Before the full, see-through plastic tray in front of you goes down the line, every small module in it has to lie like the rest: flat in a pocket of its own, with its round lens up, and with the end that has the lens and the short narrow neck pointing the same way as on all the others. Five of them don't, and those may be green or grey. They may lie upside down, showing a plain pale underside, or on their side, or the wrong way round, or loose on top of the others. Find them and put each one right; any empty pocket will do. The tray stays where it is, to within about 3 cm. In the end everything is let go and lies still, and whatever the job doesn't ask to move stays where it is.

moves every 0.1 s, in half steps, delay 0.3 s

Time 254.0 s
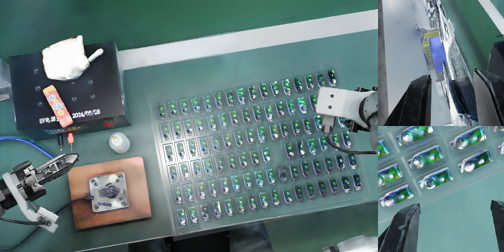C581 R579757300490598517518485597040e584694248 L458728274586518548477597505021e429698217

hold
hold
hold
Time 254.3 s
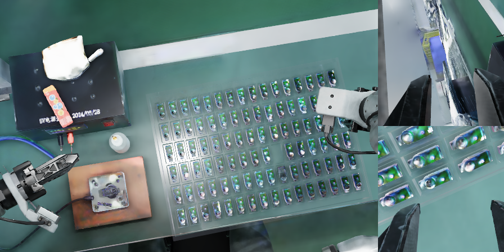C581 R579757300490598517518485597040e584694248 L458728274586518548477597505021e429698217

done
